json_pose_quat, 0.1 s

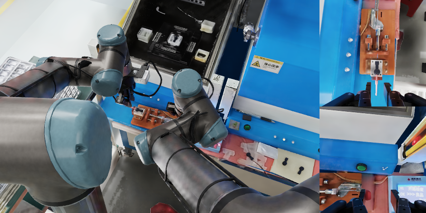R 522 41 82, 26 -2 -97, 6 -100 3, 47. L 514 259 83, 0 -8 -100, -100 -7 0, 25. Camera 15 -50 937, 51 20 -84, 36 -93 0
{"right": {"position": [0.522, 0.041, 0.082], "rotation": [0.012, 0.991, 0.034, 0.129], "gripper": 0.047}, "left": {"position": [0.514, 0.259, 0.083], "rotation": [0.029, 0.733, -0.680, 0.028], "gripper": 0.025}}

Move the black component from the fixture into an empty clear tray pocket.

{"right": {"position": [0.510, 0.042, 0.115], "rotation": [0.004, 0.991, 0.037, 0.130]}, "left": {"position": [0.515, 0.229, 0.056], "rotation": [-0.001, 0.733, -0.680, 0.001]}}
